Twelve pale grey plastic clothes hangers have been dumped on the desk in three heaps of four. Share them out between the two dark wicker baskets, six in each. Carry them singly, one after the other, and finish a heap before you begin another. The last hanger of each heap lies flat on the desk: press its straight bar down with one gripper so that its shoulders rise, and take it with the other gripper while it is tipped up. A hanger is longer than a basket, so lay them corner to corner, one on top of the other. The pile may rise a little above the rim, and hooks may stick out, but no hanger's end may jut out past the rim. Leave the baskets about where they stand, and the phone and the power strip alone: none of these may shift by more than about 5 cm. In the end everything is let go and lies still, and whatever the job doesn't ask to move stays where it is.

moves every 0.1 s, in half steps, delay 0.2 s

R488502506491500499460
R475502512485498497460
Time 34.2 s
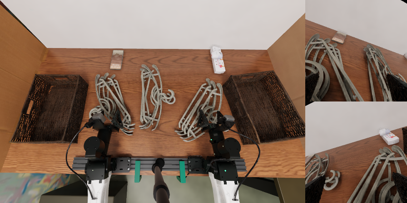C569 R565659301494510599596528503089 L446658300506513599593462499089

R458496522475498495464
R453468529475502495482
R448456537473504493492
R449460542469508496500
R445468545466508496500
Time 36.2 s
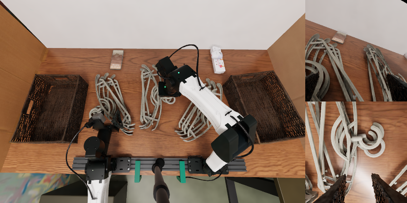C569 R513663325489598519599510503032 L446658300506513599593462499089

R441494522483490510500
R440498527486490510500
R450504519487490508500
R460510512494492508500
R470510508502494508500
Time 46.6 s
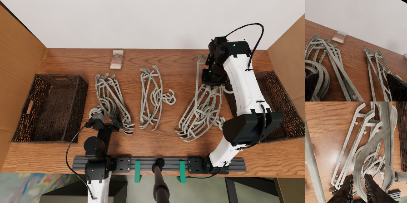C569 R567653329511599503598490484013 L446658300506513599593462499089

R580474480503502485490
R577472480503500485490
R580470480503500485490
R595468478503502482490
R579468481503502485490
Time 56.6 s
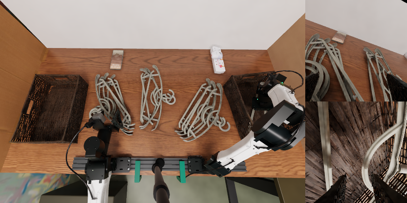C569 R651682307550584480581446476031 L446658300506513599593462499089

R426354522519502496500
R415392517519500504500
R417418515520502506500
R419434512518502510500
R443446509515504506500
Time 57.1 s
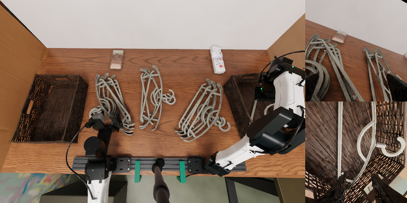C569 R638661311549586484582449475031 L446658300506513599593462499089

R440450510518504505500
R431450505517502507500
R416446505516500509500
R436450504515502506500
R438454506517504507500
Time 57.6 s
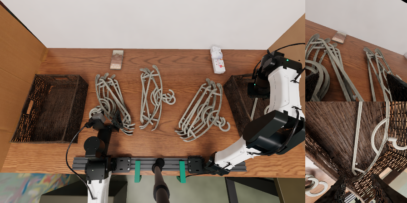C569 R622656314541590487587457475031 L446658300506513599593462499089

R429458504515504510500
R412458505515500513500
R433460505516502509500
R433462502516502509500
R428466502515504510500
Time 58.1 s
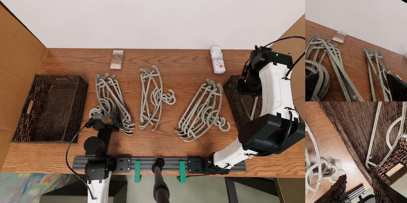C569 R609653316536593491590463475031 L446658300506513599593462499089

R413468503515502513500
R434468501515502510500
R434468501515504510500
R428472499512502511500
R411472502513502514500
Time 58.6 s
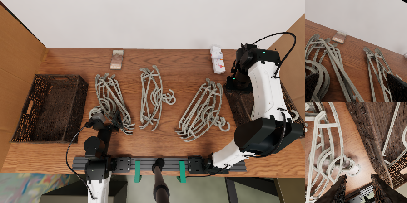C569 R595652318529596495592470475031 L446658300506513599593462499089

R432472499512502511500
R435474499514504512500
R430478500513504514500
R412478500511502515500
R433478498511502512500
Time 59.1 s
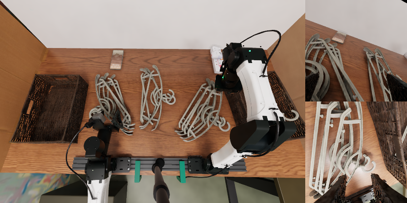C569 R580652320522597498594478475031 L446658300506513599593462499089

R435480499510502514500
R431484498510504514500
R414486501509502516500
R434486501508502513500
R435490506508502513500
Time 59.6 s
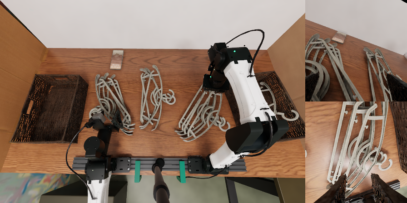C569 R566653321515599501596485477031 L446658300506513599593462499089

R431496508507502515500
R413500513507500515500
R433502509504502512500
R434506511503504514500
R430506513504504515500
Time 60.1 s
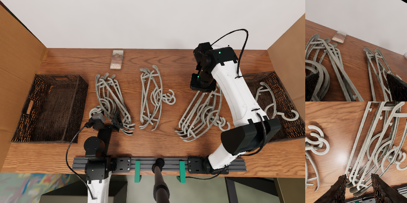C569 R551653322508600505597493478031 L446658300506513599593462499089

R415508514504500515500
R434506508502500511500
R434508508501502513500
R429506512503502514500
R415508514504500515500
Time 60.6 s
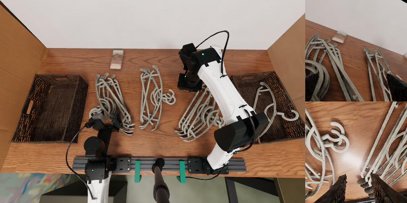C569 R537655324501600506598501479031 L446658300506513599593462499089

R434506508504500512500
R434508508501502513500
R430508510503502514500
R415512514503500514500
R435510506499500512500
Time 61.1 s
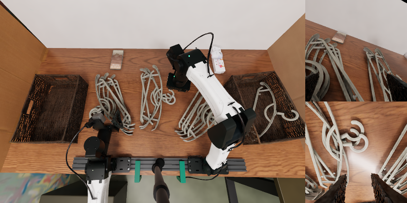C569 R522658327493599509598509481031 L446658300506513599593462499089

R444510507500502510500
R452510510500502510500
R449512511503500509500
R454514507502500508500
R463510504500500507500
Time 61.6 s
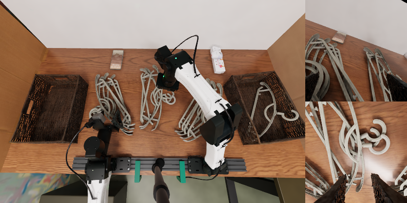C569 R510662329487599510597515482031 L446658300506513599593462499089

R477510501
R485510504
R491514503
R494520498
R496528495
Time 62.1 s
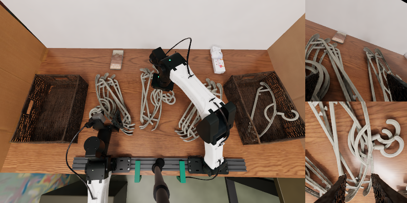C569 R505664331484598512597518482031 L446658300506513599593462499089

R497532491494500498500
R498528489494500498500
R499522487494500498500
R501518488494500498500
R501514491
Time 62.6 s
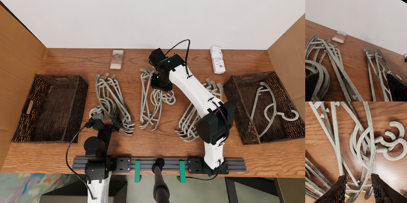C569 R504666331483598512597519482031 L446658300506513599593462499089

R501514491
R501514491
R501512491
R499508494
R499504497
hold
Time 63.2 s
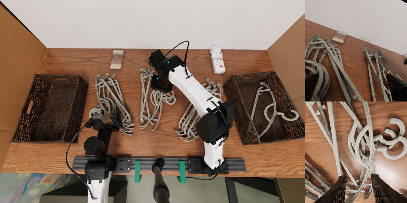C569 R504668330484598510597518482031 L446658300506513599593462499089

hold
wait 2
R496522502
R491544506
R488566504499500502500
R489572502
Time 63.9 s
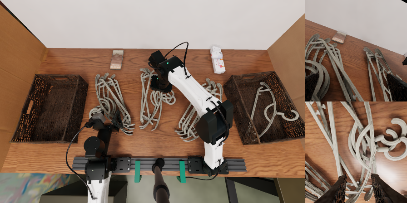C569 R503671331483598511597519482031 L446658300506513599593462499089

R491568499
R494542498
R494532498
R493526503
R493528503
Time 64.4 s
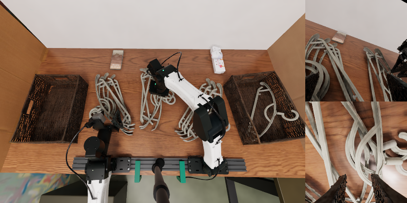C569 R501683331483598510597519482031 L446658300506513599593462499089

R496530499
R498520499
R498514499
R496512502
R496516502
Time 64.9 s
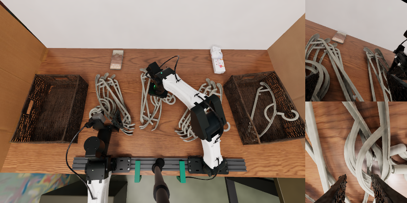C569 R500689332483598510596519482031 L446658300506513599593462499089

R497518501
R498518499
R498510499
R500506500
hold
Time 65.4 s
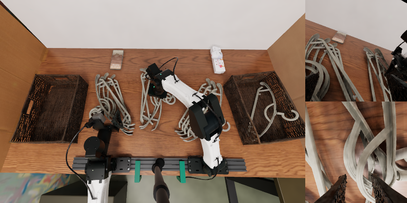C569 R500692332483598510596519482031 L446658300506513599593462499089

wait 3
R499504502
R499504502500500500469
R500502500500500500469
R500498500500500500489
R500498500500500500490
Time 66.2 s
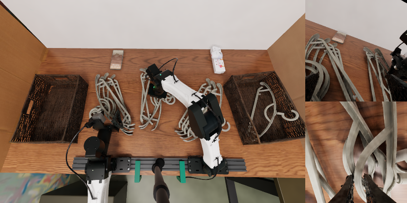C569 R500693332483598510596519482011 L446658300506513599593462499089

R500498500500500500490
R500482500
R500466500
R499436502
R494406508
R490388518510500507490
